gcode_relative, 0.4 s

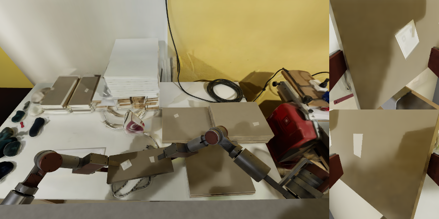R 400 -2 134, 4 65 -76, 25 -75 -62, 84. L 355 281 134, 16 -62 -77, 6 -77 63, 84. Base. Head 0 50. Camera 58 3 934, 65 0 -76, -2 -100 -1

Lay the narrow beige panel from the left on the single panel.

T1 G91 G1 X0.2 Y-0.5 Z2.1 A0.1 B0.0 C0.0 S83.9
T2 G91 G1 X0.2 Y-0.9 Z0.1
